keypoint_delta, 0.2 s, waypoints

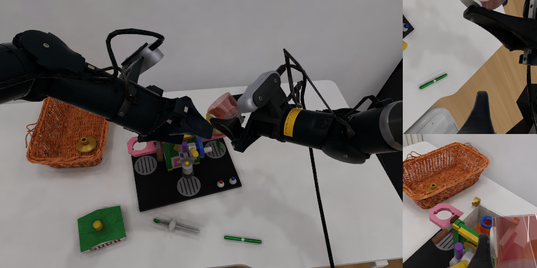R 48 417 369, -74 39 55, 57 -8 82, 58. L -18 363 276, 75 66 7, 64 -68 -35, 66. Camera 695, 0 80 60, 100 0 0

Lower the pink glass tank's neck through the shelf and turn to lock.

R493495444503484496443489435 L500499500498501503504496499
